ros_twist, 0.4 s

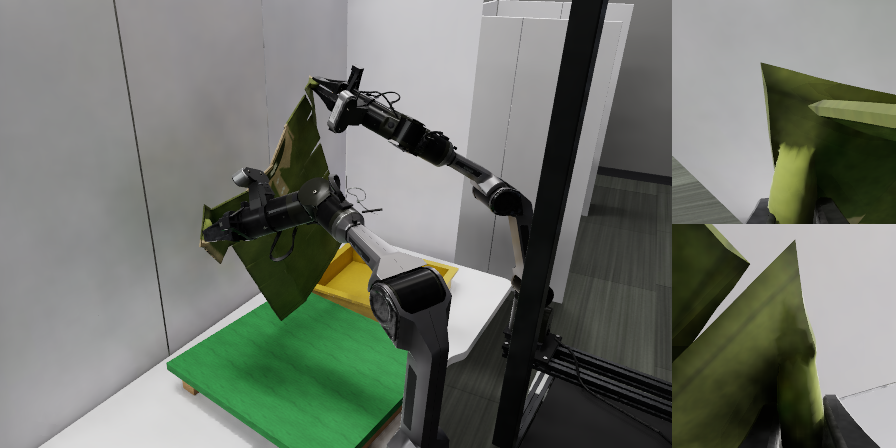R 439 -46 640, 93 11 36, -34 -11 93, 11. L 448 270 422, 85 36 -38, 18 -88 -43, 11. Camera -238 874 866, 51 -74 -43, -82 -57 0

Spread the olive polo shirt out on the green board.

right_twist: {linear: {x: 0.029, y: -0.005, z: -0.012}, angular: {x: 0.14, y: 0.01, z: 0.07}}
right_gripper: {position: 0.000}
left_twist: {linear: {x: 0.028, y: 0.050, z: 0.105}, angular: {x: 0.24, y: -0.08, z: -0.17}}
left_gripper: {position: 0.000}
